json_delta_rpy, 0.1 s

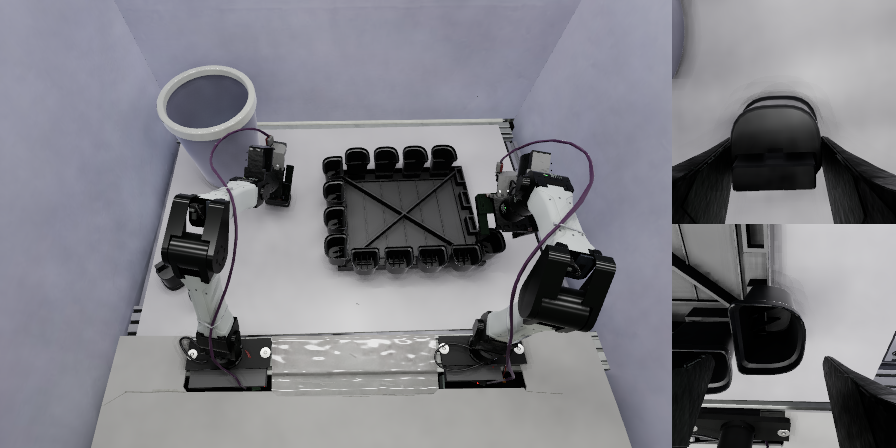R 269 -372 121, 27 1 -96, 3 -100 0, 86. L 463 216 57, 69 -13 -72, -21 -98 -2, 62. Camera -169 45 960, 49 0 -87, -2 -100 -1

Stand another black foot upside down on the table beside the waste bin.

{"right": {"grip": 1.00}, "left": {"position": {"x": 0.0, "y": 1.0, "z": -1.3}, "rotation": {"roll": 0.2, "pitch": 0.2, "yaw": 0.0}, "grip": 0.24}}
